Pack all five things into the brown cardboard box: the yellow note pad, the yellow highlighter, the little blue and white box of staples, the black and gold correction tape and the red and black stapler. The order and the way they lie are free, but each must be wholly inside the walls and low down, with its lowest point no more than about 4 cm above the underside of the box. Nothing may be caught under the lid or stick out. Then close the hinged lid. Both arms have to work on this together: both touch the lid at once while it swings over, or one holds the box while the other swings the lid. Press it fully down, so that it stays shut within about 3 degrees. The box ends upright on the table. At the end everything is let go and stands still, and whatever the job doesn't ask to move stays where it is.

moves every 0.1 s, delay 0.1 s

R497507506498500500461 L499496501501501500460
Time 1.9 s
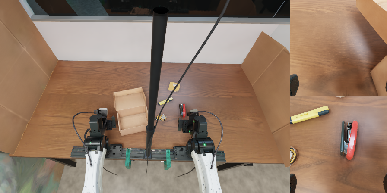C557 R567712342491561579600504508091 L444712346498558581600500502091

R494515512496499500461 L499491502501502501460
R483511526495493499483 L497487503501504501469
R475503536496487499500 L496483504501506502487
R467499551495482498500 L495479505501509502494
R462492563496478497500 L497477506501513502500
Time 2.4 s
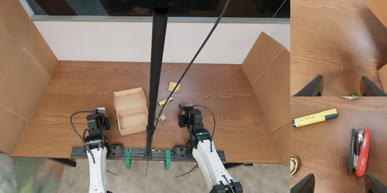C557 R560717355484565574598503519053 L439712345496562579600500505039

R457490571496473497500 L498479506499516502500
R456495571496470496500 L499479506498519502500
R455499568495467495500 L498479507497520502500
R454501566495466495500 L497479506497521502500
R453499566497465495500 L495480506498520503500
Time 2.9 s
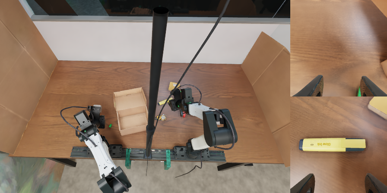C557 R546722382467579551586504550053 L436711345507572569600496493039

R453497568499466495500 L492479508500518505500
R454494571501468495500 L491479509501516506500
R454493572503469496500 L490481509502514505500
R459492565504474497500 L489484508502511505500
R463493557505479498500 L489485507503510504500
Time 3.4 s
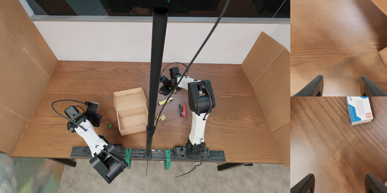C557 R531726409459587527562505578053 L432708345517577561598496478039

R476493542505487498500 L492490505502507504500
R488494531505493499500 L495494504502505504500
R495494518503497500500 L497494504503503503500
R497494512503498500500 L497493504503502503500
R497495508 L497493504503502502500
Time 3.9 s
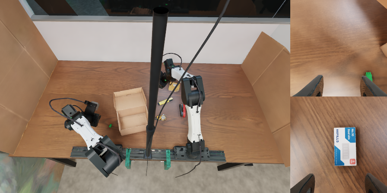C557 R527725419458588524554503584053 L431709345519578559596497474039

R497496507 L497493504503502502500
R497496508 L497493504503501502500
R498496507 L497493504503501502500
R498497505 L497493504
R499498503 L497494504
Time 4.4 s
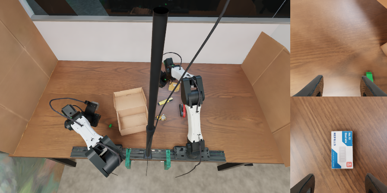C557 R526725421458587525553501585053 L431708345519578559596498473039

R499499502 L498494504
L499496502
L500497501
hold
hold
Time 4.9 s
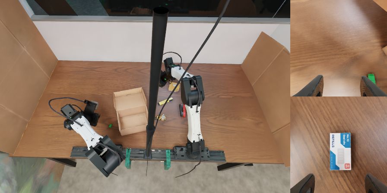C557 R526724421458587525553501585053 L430707346518577561596499472039

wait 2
R492504506
R485509512501501501500
R480521514
R478529513500502500500
R486526506
